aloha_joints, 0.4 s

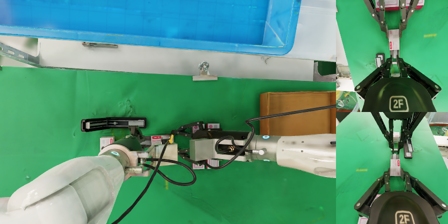R joints 83 -61 -76 21 -46 -77 -33, 372 -73 17, -1 76 -65, 100 1 1, 36. L joints -108 79 94 -76 99 72 -65, 373 8 33, 1 -18 -98, -100 1 -1, 14. Camera 467 -11 679, -1 -9 -100, -2 -100 9
[-1.883, 1.387, 1.642, -1.323, 1.724, 1.255, -1.128, 0.14, 1.454, -1.064, -1.320, 0.363, -0.797, -1.342, -0.577, 0.37]

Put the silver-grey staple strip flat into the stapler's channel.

[-1.860, 1.394, 1.648, -1.295, 1.731, 1.237, -1.111, 0.15, 1.454, -1.064, -1.320, 0.363, -0.797, -1.342, -0.577, 0.35]
